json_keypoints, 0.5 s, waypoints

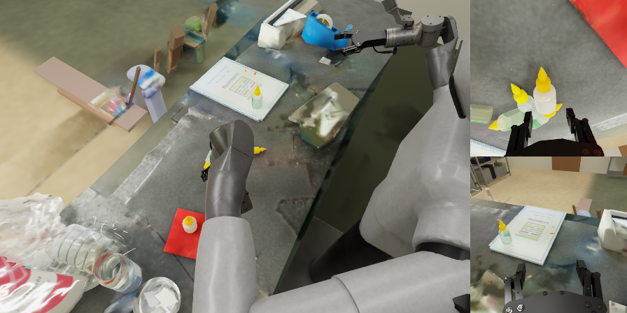R 370 -424 188, 88 39 -28, 41 -91 -1, 72. L 462 136 62, 29 -14 -95, 44 90 0, 49. Camera 201 427 761, 30 -44 -84, -83 -56 0
{"right": {"points": [264.7, -471.2, 220.8, 351.2, -381.9, 188.1, 388.6, -466.3, 187.0]}, "left": {"points": [427.1, 152.8, 175.8, 476.8, 167.4, 62.1, 446.4, 104.9, 62.0]}}

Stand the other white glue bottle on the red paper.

{"left": {"points": [427.4, 150.6, 135.0, 477.1, 165.9, 21.4, 447.0, 102.9, 21.2]}}
